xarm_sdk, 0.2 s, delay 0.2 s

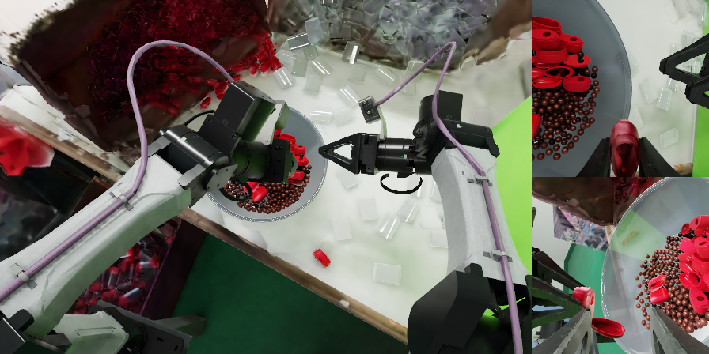R 431 -20 189, -7 93 -36, 50 -28 -82, 38. L 379 44 195, 42 -46 -78, 3 -86 52, 18. Camera 153 1 752, 32 12 -94, 33 -94 -1
right.set_servo_cartesian([431.3, -20.0, 189.5, -113.6, -26.7, 15.4])
right.set_gripper_position(364)
left.set_servo_cartesian([379.0, 44.5, 195.0, 146.6, -20.0, 14.5])
left.set_gripper_position(168)

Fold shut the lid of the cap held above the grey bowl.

right.set_servo_cartesian([431.0, -21.1, 182.6, -115.3, -25.5, 16.1])
right.set_gripper_position(361)
left.set_servo_cartesian([397.2, 46.1, 205.9, 145.1, -24.8, 16.2])
left.set_gripper_position(103)
